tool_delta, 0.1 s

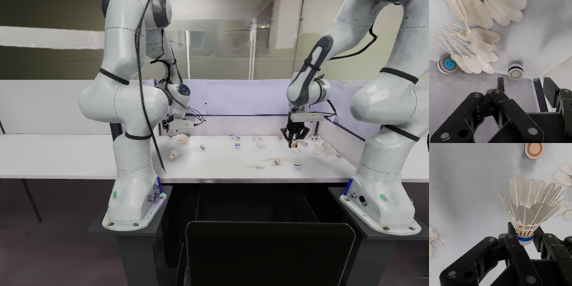R 384 414 951, 3 100 -2, -100 3 -7, 26. L -253 420 1189, -31 78 54, -91 -7 -42, 54. Camera 483, 0 39 92, 100 0 0

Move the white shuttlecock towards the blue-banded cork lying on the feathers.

R494491501498496508474 L501502511504500497501
